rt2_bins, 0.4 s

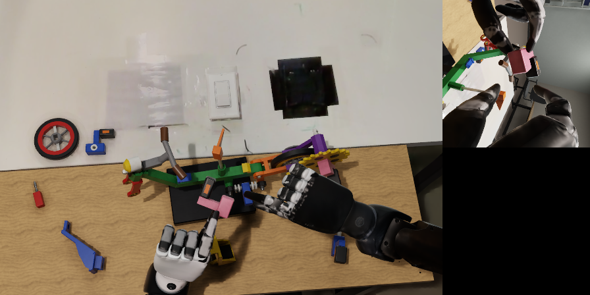R 353 -59 308, 41 85 -34, 6 35 94, 39, tips 16 84 171, 14 137 190, 6 91 124, -8 97 116, -31 110 118. L 343 -3 292, 73 -56 38, -40 9 91, 20, tips -12 98 162, -12 144 169, -3 110 116, 11 112 111, 35 114 109. Camera 139 15 1118, 35 -4 -94, -12 -99 0

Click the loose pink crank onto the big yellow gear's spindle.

0 115 125 123 154 80 109 134 128 128 128 128 128 128 128 128 128 128 128 128 128 128 128 128 128 128 128 128 128 255 128 128 128 128 128 128 128 128 128 128 128 128 128 128 128
